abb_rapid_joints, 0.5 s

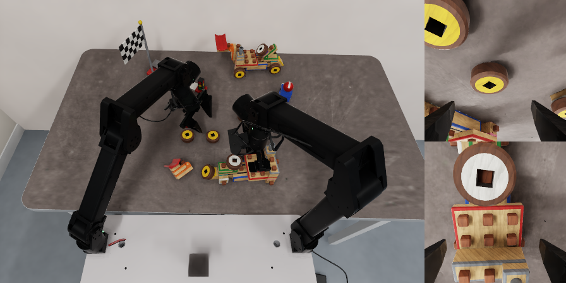R joints 32 90 69 -68 3 -62, 244 -171 118, 3 -3 -100, 100 7 3, 87. L joints -30 143 133 -74 29 -93, 399 -14 74, -19 -46 -87, 89 -45 5, 71. Camera -142 -32 836, 52 -1 -86, 0 -100 1
T_ROB_R: MoveAbsJ [32.1,89.9,69.4,-67.8,3.2,-62.4], vmax, fine, tool0;
T_ROB_R: g_MoveTo 86.9;
T_ROB_L: MoveAbsJ [-29.9,143.5,133.0,-73.9,28.7,-93.0], vmax, fine, tool0;
T_ROB_L: g_MoveTo 71.1;

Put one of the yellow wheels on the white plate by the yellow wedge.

T_ROB_R: MoveAbsJ [31.7,89.6,66.1,-65.3,1.4,-64.6], vmax, fine, tool0;
T_ROB_R: g_MoveTo 87.7;
T_ROB_L: MoveAbsJ [-31.2,145.4,132.4,-72.8,28.6,-95.3], vmax, fine, tool0;
T_ROB_L: g_MoveTo 71.8;
